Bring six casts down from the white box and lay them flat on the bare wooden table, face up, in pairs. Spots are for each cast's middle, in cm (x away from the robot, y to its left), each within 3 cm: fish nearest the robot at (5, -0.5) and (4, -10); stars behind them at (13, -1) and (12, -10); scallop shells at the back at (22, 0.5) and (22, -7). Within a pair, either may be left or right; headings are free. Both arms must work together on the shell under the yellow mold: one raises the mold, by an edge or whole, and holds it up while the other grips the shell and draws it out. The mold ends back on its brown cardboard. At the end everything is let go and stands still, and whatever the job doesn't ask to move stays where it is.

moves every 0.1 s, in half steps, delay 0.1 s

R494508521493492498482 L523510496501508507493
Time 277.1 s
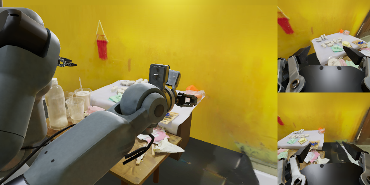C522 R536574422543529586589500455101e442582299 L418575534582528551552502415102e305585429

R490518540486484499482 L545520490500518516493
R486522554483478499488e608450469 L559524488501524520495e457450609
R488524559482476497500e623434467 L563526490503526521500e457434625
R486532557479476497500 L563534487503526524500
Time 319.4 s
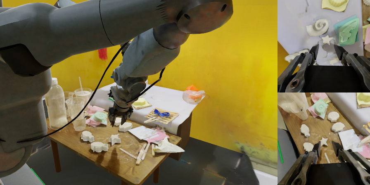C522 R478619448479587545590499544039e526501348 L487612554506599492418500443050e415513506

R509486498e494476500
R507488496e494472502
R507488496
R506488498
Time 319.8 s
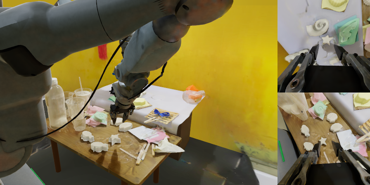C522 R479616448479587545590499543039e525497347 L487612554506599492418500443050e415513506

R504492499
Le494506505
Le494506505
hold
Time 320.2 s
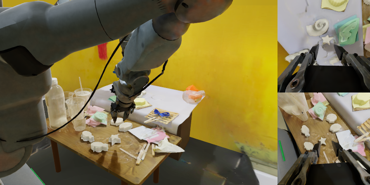C522 R480615448479587545590499544039e525496346 L488612554506600492418500443050e415513506

L497500503
L498500504
hold
hold
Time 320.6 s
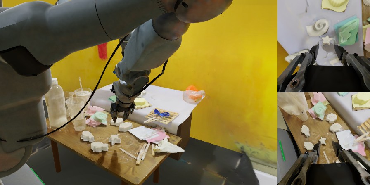C522 R480615448479587545590499543039e524496346 L488612554506599492418500443050e414513507

hold
hold
R519494494 L499516498500502500500
R537486491 L500530497
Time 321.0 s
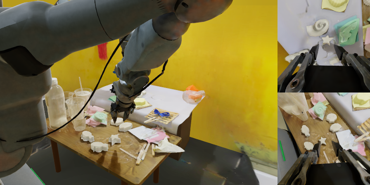C522 R480615447479587544590500544039e524496345 L488613554506599492418500443050e414514507

R557482493 L500542494500502500500
R563482493 L503542495
R567482492500502497531 L505538493500504500500
R567482492500502497531e486486475 L503536495
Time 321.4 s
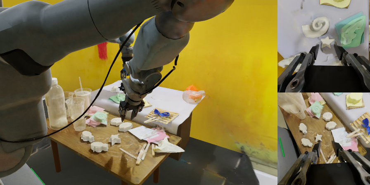C522 R489611445478587544590500544043e522495338 L487620553506599491417500444050e415518507

R566484490502502499521e486486478 L502522499500502500460
R569484490502502499506 L502506499500502500460
R569486490 L503498500500500500461
R567484492 L503498500500500500479
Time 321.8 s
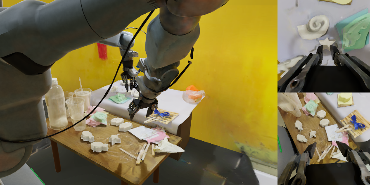C522 R502608442478587544590500544069e520494333 L487624552506599491417500445021e416521506

R562486491 L503484500502500499479
R556488494 L503470497500500500479
R533494498 L504458502e488482508
R514498501 L504460505e488484508
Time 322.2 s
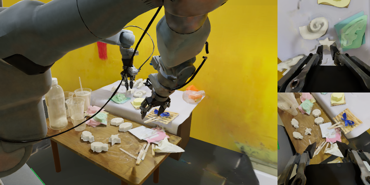C522 R512606441479587544590500543069e518493330 L487621552505600491417499445021e415519507

L507464499
L503472500
L503478500
L500482500
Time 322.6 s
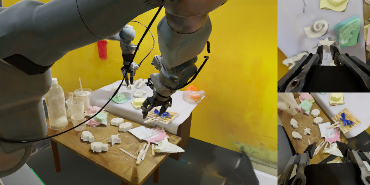C522 R513606441479587545590499543069e518493330 L488615552505599491417500445021e414516507

L501482502
Re498488507 L501480502
Re499488508 L503480500
L503484500
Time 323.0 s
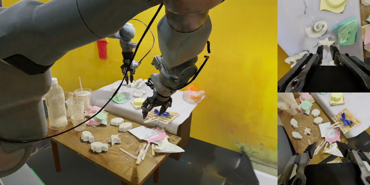C522 R513605441479587545590499543069e518493330 L488612552505599491417499445021e414514507

L501492502
L500496500
hold
L501496502
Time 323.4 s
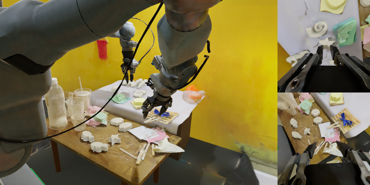C522 R513606441479587545590499543069e518492331 L488611552505599491417499445021e413514507

L501496502
L501496502
hold
hold
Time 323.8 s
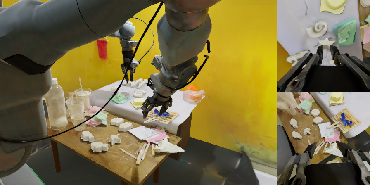C522 R513606441479587545590499543069e518492331 L488611552505599491417500445021e412513508

hold
L494500478
L486500457
L479500436500500500490
L477502428498498501490
L474504425
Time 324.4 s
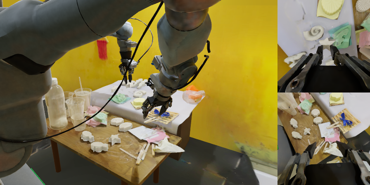C522 R513606441479587545590499543069e518492331 L485610545507599492418501442021e405505511

L477504425498500501490
L475506426
L475506426498500501490e458488513
L475506426498498501490e461496513
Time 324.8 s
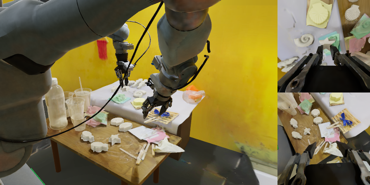C522 R513606441479587545590499543069e518492331 L481611531506599492420500441021e398499512

L480508425
L480510425500500500490
L478512429500498500490
L477514428
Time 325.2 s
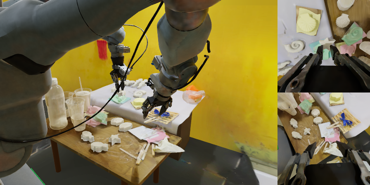C522 R513606441479587545590499543069e518492331 L476612518507599492421501438021e391497514

L478514429498498501490
L478516429
L478518432500498500490
L476520430
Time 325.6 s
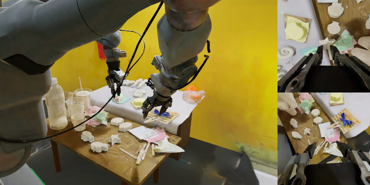C522 R513606441479587545590499543069e518492331 L473615505507599493423501436021e388497515

L475524429498500501490e508486493
L475526429498498501490e513482491
L473524439
L473526436498500501490
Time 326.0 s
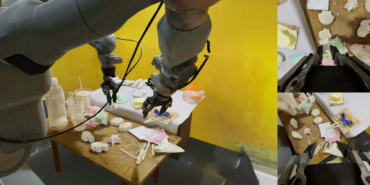C522 R513606441479587545590499543069e518492331 L469619492508599493425501434021e389496514

L475528432498498501490
L475528432e528484486
L473526433500500503490
L474528440501498502490
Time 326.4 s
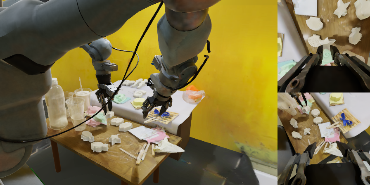C522 R513606441479587545590499543069e518492331 L465624480508599492426500433021e391496514

L474532440e534494487
L475538453
L483540472498500501490
L491544487e534504487
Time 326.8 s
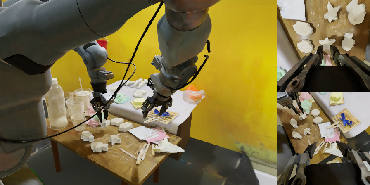C522 R513606441479587545590499543069e518492331 L461630469508599493427501431021e398495511

L493544492e543494479
L495524507504502502519
L498508507503500500519
L500502500500500500516e523472477
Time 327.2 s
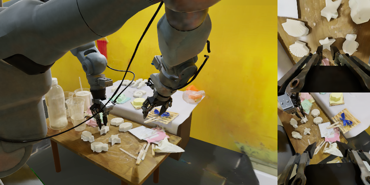C522 R513605441479587545590499543069e518492331 L460636467508599492427500431028e403495509

L497502500500500500505e529466472
L498478507
L495458504
L507430502500500500531
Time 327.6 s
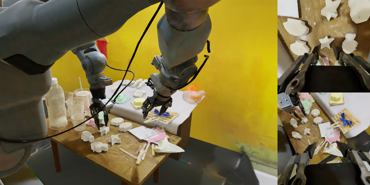C522 R513605441479587545590499543069e518492331 L460634468507599493428500431039e405490505

L509414508500500500531e481418466
L519408513500500497521e479414457
L518412521502502499506
L516430518
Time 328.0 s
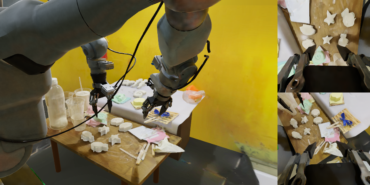C522 R513606441479587545590499543069e518492331 L462617469507599492427500431069e400477501

L517444517
L509472508e499466474
L505490503e507478478
hold
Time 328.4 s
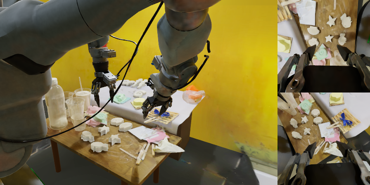C522 R513606441479587545590499543069e518492331 L464607471508599492427500432069e397470497

hold
hold
hold
hold
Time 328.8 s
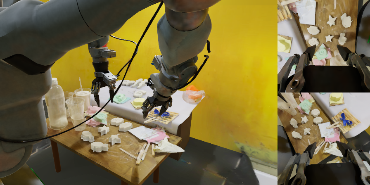C522 R513606441479587545590499543069e518492331 L464607472508599493427500432069e397469496

hold
hold
hold
hold
